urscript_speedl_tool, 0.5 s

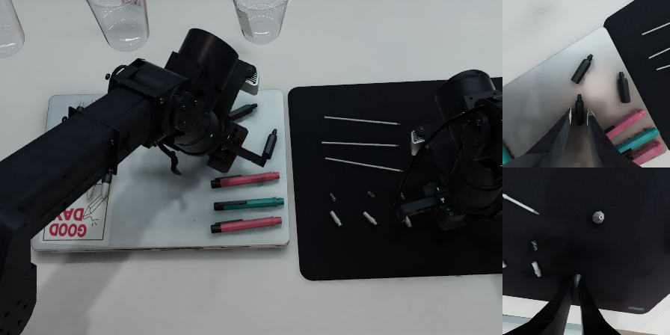R 237 834 334, 1 100 0, 96 0 27, 9. L -66 813 431, 16 94 29, 88 0 -48, 24. Camera 849, -2 90 44, 100 2 0

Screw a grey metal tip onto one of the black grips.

speedl(in_tool([-0.001, -0.006, -0.045, 0.02, -0.01, -0.10]), a=5) # right
rq_move(255) # right
speedl(in_tool([0.011, -0.002, -0.043, -0.03, 0.05, 0.00]), a=5) # left
rq_move(255) # left
